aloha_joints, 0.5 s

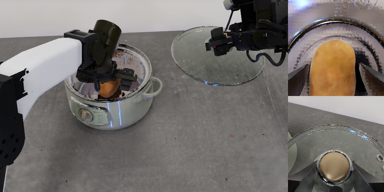R joints 11 97 86 -23 -6 -4, 493 -190 227, 76 25 -60, 31 -95 -1, 45. L joints -25 128 109 -41 -8 -6, 512 94 76, 48 -8 -87, -26 -96 -5, 72. Camera -35 24 610, 68 -3 -74, -5 -100 0
[-0.433, 2.232, 1.906, -0.718, -0.133, -0.108, 0.81, 0.190, 1.694, 1.496, -0.407, -0.111, -0.073, 0.51]

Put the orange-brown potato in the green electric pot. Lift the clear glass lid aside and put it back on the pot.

[-0.433, 2.211, 2.036, -0.870, -0.132, -0.103, 0.82, 0.190, 1.694, 1.496, -0.407, -0.111, -0.073, 0.00]
